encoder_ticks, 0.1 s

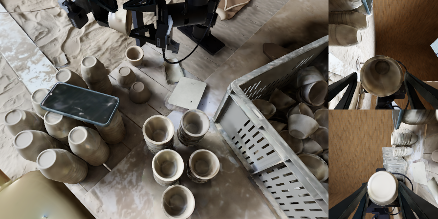R joints 35 101 51 49 -48 89, 308 155 208, 13 99 -1, 0 -1 -100, 53. L joints 26 49 14 34 57 -91, 283 190 207, 86 -52 -1, 2 1 100, 83. Camera 513 572 574, -30 -33 -89, -75 67 0
2444,3197,2628,2605,1503,3064,53,2344,2605,2204,2439,2698,1017,83

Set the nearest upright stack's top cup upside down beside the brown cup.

2444,3197,2628,2605,1503,3064,49,2359,2602,2203,2433,2714,1019,84
